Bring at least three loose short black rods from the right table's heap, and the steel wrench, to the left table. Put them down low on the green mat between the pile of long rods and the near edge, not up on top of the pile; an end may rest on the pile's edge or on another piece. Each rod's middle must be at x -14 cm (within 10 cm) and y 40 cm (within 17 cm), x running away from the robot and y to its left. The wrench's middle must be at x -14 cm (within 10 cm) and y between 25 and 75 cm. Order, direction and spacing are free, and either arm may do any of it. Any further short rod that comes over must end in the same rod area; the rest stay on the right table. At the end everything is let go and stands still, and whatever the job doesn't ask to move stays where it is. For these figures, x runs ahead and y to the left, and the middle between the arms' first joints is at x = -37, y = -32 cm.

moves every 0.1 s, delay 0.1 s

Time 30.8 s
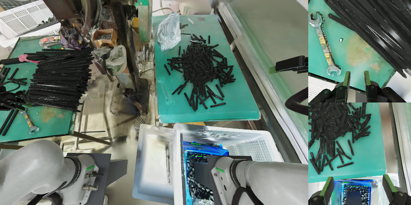C565 R614583316504589545600497497090e593536168 L338643309501600502585498552031e400510235

L598495507498517501500
L597494509498518501500
L597494510499518501500
L597494511499518500500
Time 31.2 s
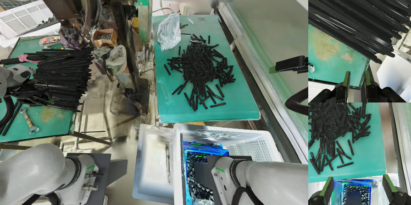C565 R614583316504589545600497497090e593536168 L366642315500600501594499533031e408510227

L597494511499518500500
L596495511498519500500
L595495510498520500505
L594496510498520500505
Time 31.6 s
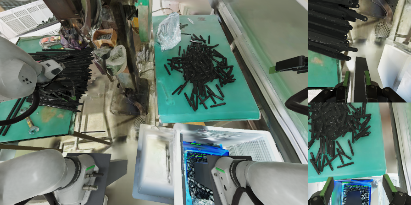C565 R614583316504589545600497497090e593536168 L394641320500600502599500511032e412511222

L594496511498520500500
L594495513498520500500
L595496514497520500500
L596498515496519500500
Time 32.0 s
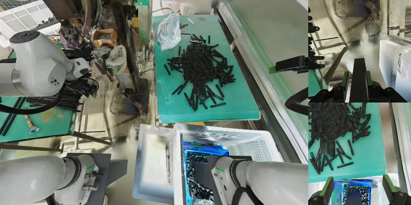C565 R614583316504589545600497497090e593536168 L422639323499600504599501486036e412511223

L597500515496519500500
L598502515495519499500
L597503515495519500500
L596503515495518501500
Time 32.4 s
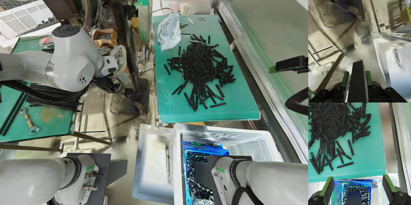C565 R614583316504589545600497497090e593536168 L450638327501600504594500465036e414510231

L594504516496518502500
L594504517496517502500
L594504518496516502500
L594505519497516503500
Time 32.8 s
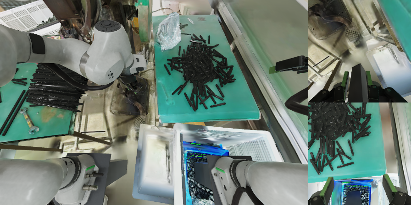C565 R614583316504589545600497497090e593536168 L479637330503600503584499446036e417512246

L594506520497514503500
L595508520497513503500
L594513521497511503500
L594519522498509504500
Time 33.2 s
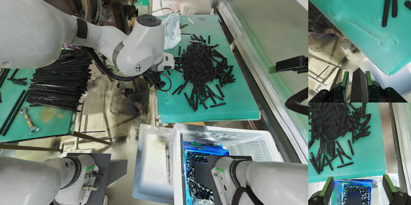C565 R614583316504589545600497497090e593536168 L506636333503600501573498432036e423518263

L580529522498505504500
L567537521499501504500
L542542519499498505500
L523542517500497505500
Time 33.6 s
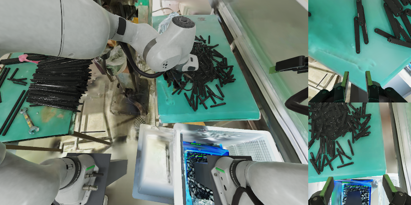C565 R614583316504589545600497497090e593536168 L529643335504600499569496427036e432529277

L509534514501497505500
L502524512502497505500
L500514510503497504500
L499508509504498504500
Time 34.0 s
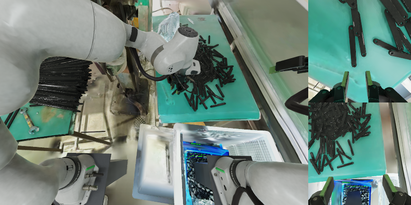C565 R614583316504589545600497497090e593536168 L531651337503600496569495428036e436535282

L499505508504498504500
L499505508504498504500
L498506507504498504500
L498506507504498504500
L497506507504498504500
L497506507504498504500
L497506507503498504500
L497506507503498504500
L497506507503498504500
L498506506503498504500
L498506506503498504500
L498506505503498504500
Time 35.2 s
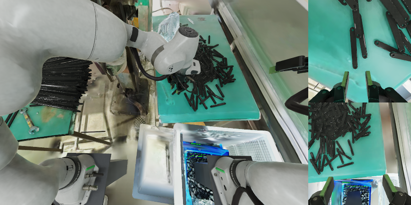C565 R614583316504589545600497497090e593536168 L531651338503600497569496428036e436535283

L498505504503498504500
L498505504502498504500
L498504504502498503500
L498504504502498503500
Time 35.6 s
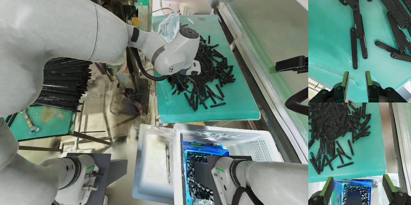C565 R614583316504589545600497497090e593536168 L531651338503600498569497428036e437535283

L498504504502498503500
L498504504502498503500
L498504504502499503500
L498504504502499503500
L498504503502499503500
L498503503501499503500
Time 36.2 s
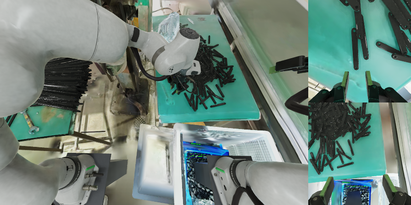C565 R614583316504589545600497497090e593536168 L531651338502600499570498428036e437536283

L498503502
L498502502
L498502502
L498502502
L498502502
L498503501
L498503501
L499502501
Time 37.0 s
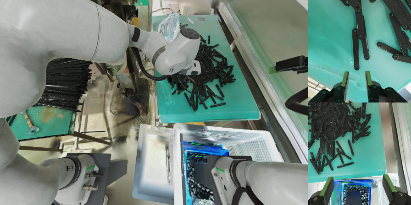C565 R614583316504589545600497497090e593536168 L531652338501600499570499429036e437536283

L499502501
L498501502
L498501502
L498501501
L498502501
L498502501
L497510500
L496516499501498501500
L496519499
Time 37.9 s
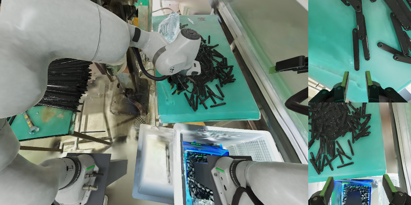C565 R614583316504589545600497497090e593536168 L531653339500600499570499429036e438537283

L498519499
L499518499
L499515499
L499514499
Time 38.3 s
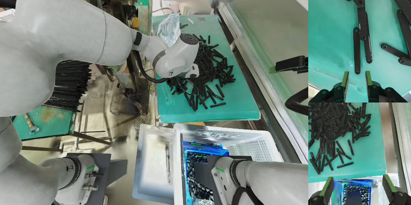C565 R614583316504589545600497497090e593536168 L530658338500600498571499430036e439538284

L499513500
L499512500
L499512500
L499509500
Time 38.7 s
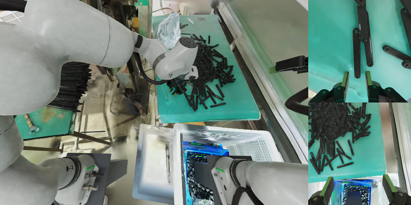C565 R614583316504589545600497497090e593536168 L530661338500600498571499430036e439540285

L499506500
L499504500
L499502500
L499502499
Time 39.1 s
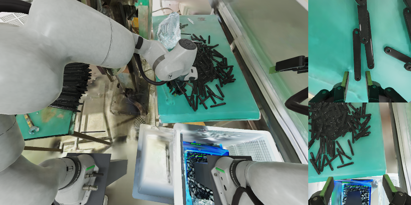C565 R614583316504589545600497497090e593536168 L531662339500600499571499430036e440540286

L498501498
L498501499
L498500499
L498500499
L498500499
L498500499
L498500499
L498500499
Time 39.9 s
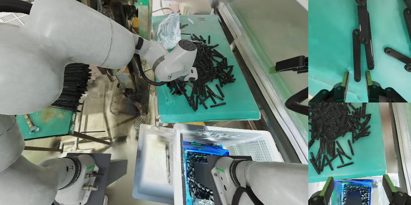C565 R614583316504589545600497497090e593536168 L531662339500600500571500430036e440540286

L498499499
L498499499
L499498499500500501464
L499498499500500501464
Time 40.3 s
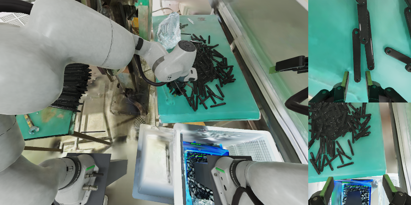C565 R614583316504589545600497497090e593536168 L531663338500600500571500430033e440540286

L499498499500500501467
L498499499500500501477
L498499499500500501487
L498499499500500501488
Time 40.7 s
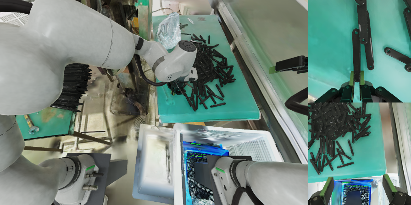C565 R614583316504589545600497497090e593536168 L531662338500600500571500430012e440540285

L498499499500500501488
L498499499
L498499499
L498499499
L498499499
L498499499
L496499499
L495498499
L488498498
L483497498
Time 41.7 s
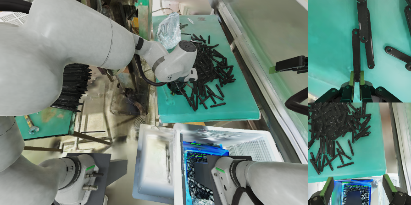C565 R614583316504589545600497497090e593536168 L530662338499600500571501430012e440539285

L478489498
L476481498
L481470498
L486462496499501497490
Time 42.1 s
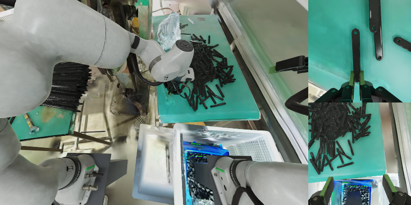C565 R614583316504589545600497497090e593536168 L523659339497600502572504431012e437535282

L492464494498501497490
L495470492497502497490
L498481492496502497490
L500491493496502497490
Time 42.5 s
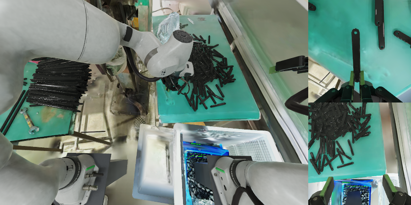C565 R614583316504589545600497497090e593536168 L521650338497600504572504431012e434530278

L501497494496502497490
L502500495496502497490
L503499496496502497490
L504498497496502497490
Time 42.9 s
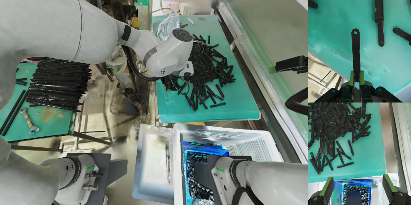C565 R614583316504589545600497497090e593536168 L520649338497600503572505431012e433529277

L504498497496502497490
L504498497496502497490
L504498497496502497490
L504498497496502497490
L504498498497502497490
L503499499498501498490
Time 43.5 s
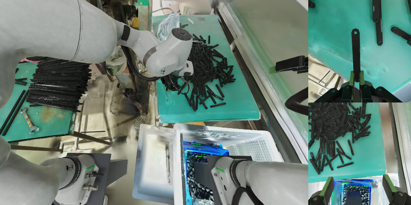C565 R614583316504589545600497497090e593536168 L521649337499600501572502430012e433529278

L502500499
L502500499
L502500499
L502500499
L502500500
hold
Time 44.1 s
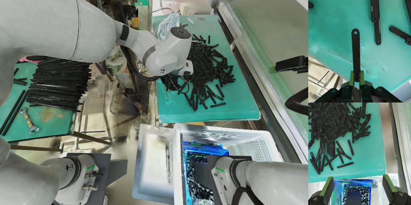C565 R614583316504589545600497497090e593536168 L521649337499600500571501430012e432529278

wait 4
L492500499
L484499498
L464498495500497500490
L448495492500494500490
L429492489501489499490
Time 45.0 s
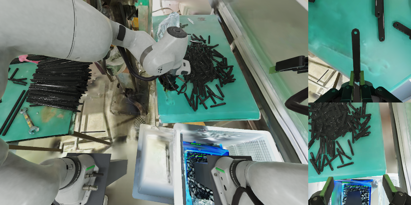C565 R614583316504589545600497497090e593536168 L515649337499600498573499432012e429526276

L415489486502486499490
L407488484503483500490
L403487482504481501490
L402487480504480501490
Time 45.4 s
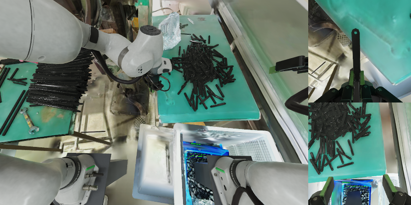C565 R614583316504589545600497497090e593536168 L491648334500600496583498444012e421519265

L403487480505479501490
L404487480505478501490
L405488480505477501490
L406489480505476500490
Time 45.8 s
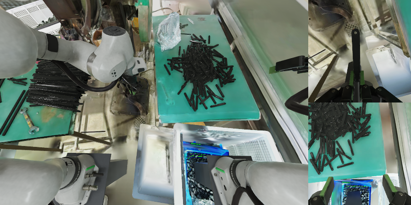C565 R614583316504589545600497497090e593536168 L463645330500600496593499464012e415512249

L407490480505475500490
L409491479505475500490
L410492478504475501490
L412493477504475501490
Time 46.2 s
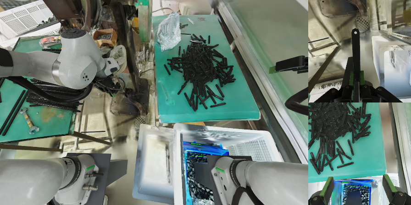C565 R614583316504589545600497497090e593536168 L435644325500600496599500490012e411510234

L413494476504474501490
L414495475504474500490
L415496474503474500490
L415497473503475501490
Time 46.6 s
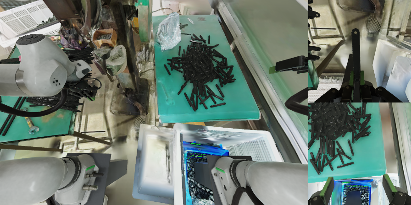C565 R614583316504589545600497497090e593536168 L408643318501600498599499517012e410510223

L414498472502476502490
L413500471502477503490
L413501471501478503490
L413503470501479503490
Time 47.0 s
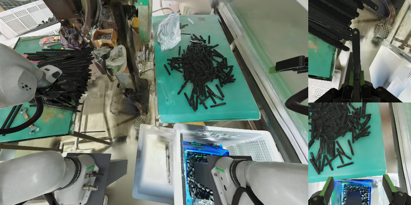C565 R614583316504589545600497497090e593536168 L383644310502600499591498542012e411511218

L413504471501480503490
L413508471501482503490
L414513471500483503490
L417527473499485502490
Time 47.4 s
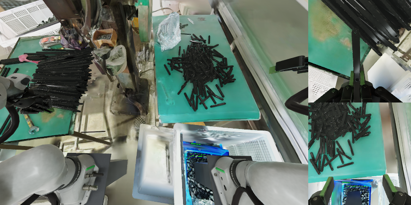C565 R614583316504589545600497497090e593536168 L358645300502600501579498561012e409511221

L419539476499487502490
L435552484498492502490
L450561490497497502490
L468560497496500501490
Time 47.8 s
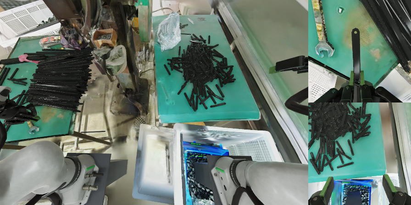C565 R614583316504589545600497497090e593536168 L340655293501600503571497570012e400510232

L480556502497501501490
L486544505
L490535507
L492524508
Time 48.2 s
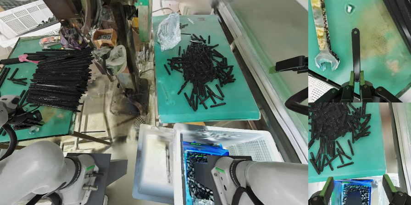C565 R614583316504589545600497497090e593536168 L336669291501600500571499570012e389512246

L494517509
L495511509
L495507509
L495504509
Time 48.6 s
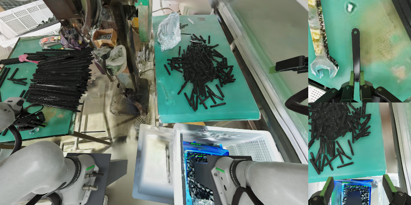C565 R614583316504589545600497497090e593536168 L336673291501600500571499570012e385514251

L496503509
L496502508
L497502508
L497502508
L497502508
L497502508
L497502508
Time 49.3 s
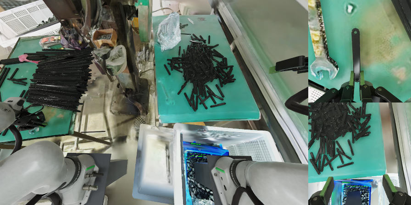C565 R614583316504589545600497497090e593536168 L335673291501600500572499570012e385514252

L497503507
L498503504
L498502501
L498501500
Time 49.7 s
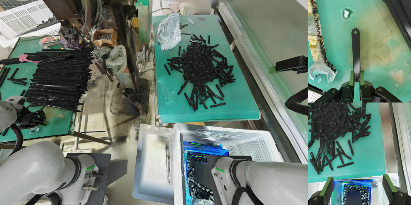C565 R614583316504589545600497497090e593536168 L335673293500600500572500569012e384515253

hold
hold
hold
L499500499500500500514
L499500499500500500513
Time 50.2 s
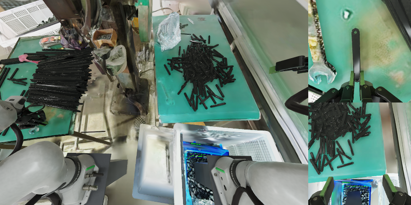C565 R614583316504589545600497497090e593536168 L335673293500600500572500569012e384515253

L499492499500500500513
L499484499500500500505
L500465499
L503448498
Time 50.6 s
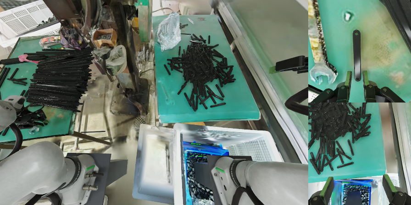C565 R614583316504589545600497497090e593536168 L334672294500600501572500569025e387514250

L517428502499502500500
L531416505500505500500
L554423512500509501500
L572436516500511501500
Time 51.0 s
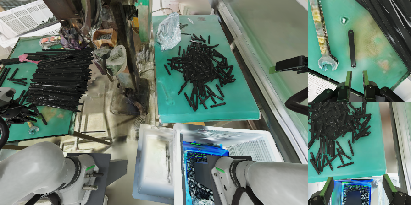C565 R614583316504589545600497497090e593536168 L339653298502600501576498565025e397511236

L587458517499514502500
L592476517499515502500
L592487517499516502500
L591493518499516501500
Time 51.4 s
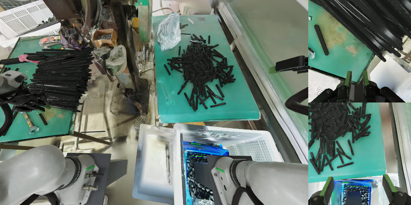C565 R614583316504589545600497497090e593536168 L365642308501600501586499550025e408511221

L589494518499517501506
L588495519499517501506
L587495518499518501506
L586495518498519501500
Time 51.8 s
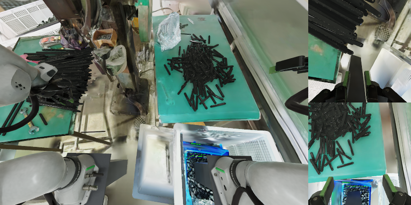C565 R614583316504589545600497497090e593536168 L392642315501600502595498531032e409511217

L585494519498519501500
L586495521498519501500
L587497520497520501500
L587499520497520501500
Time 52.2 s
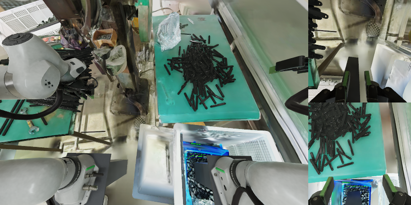C565 R614583316504589545600497497090e593536168 L419639321501600503600499508032e409511221

L588500519497520501500
L588501519497520501500
L589501518497520501500
L589502518497519502500
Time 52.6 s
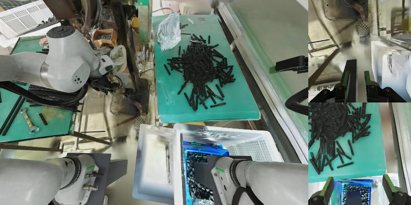C565 R614583316504589545600497497090e593536168 L447638326502600503599499484032e411510231

L588502517497519502500
L587502518497519503500
L585502519498519504500
L585502521498518504500
